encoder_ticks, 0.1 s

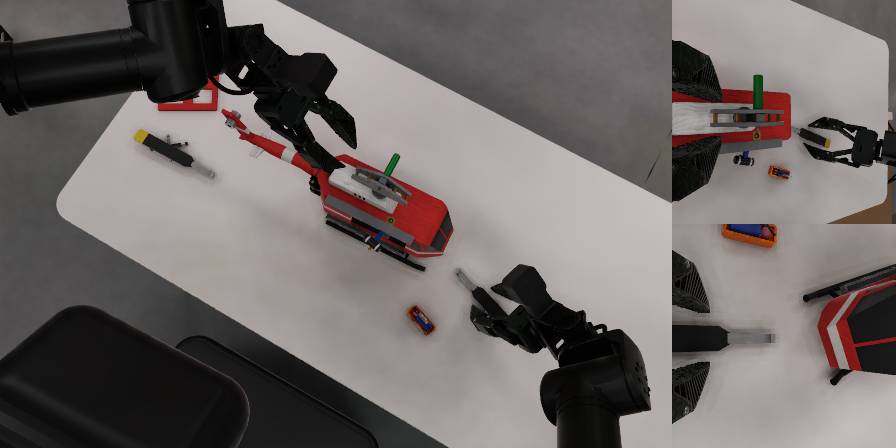R joints -38 -43 66 -54 -19 1 44, 455 -268 13, 16 50 -85, 95 -32 -1, 45. L joints -67 43 -80 -88 35 24 -49, 495 47 238, 1 -67 -74, -100 -2 0, 33. Camera 168 -121 1179, 23 13 -97, 49 -87 0
1612,1564,2802,1431,1827,2056,2551,45,1285,2538,1138,1048,2450,2326,1495,33

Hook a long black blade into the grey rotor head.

1612,1564,2802,1431,1827,2055,2549,42,1285,2538,1138,1048,2450,2326,1495,33
